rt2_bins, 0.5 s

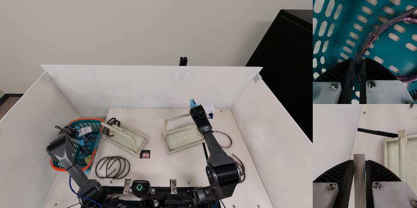R 429 -293 240, 57 -25 -79, -82 -27 -50, 17. L 396 535 -88, 25 -8 -97, -86 -48 -18, 11. Camera -61 -38 923, 64 0 -77, 1 -100 1

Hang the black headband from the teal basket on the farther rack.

0 128 128 128 128 128 128 255 128 128 140 128 128 128 255
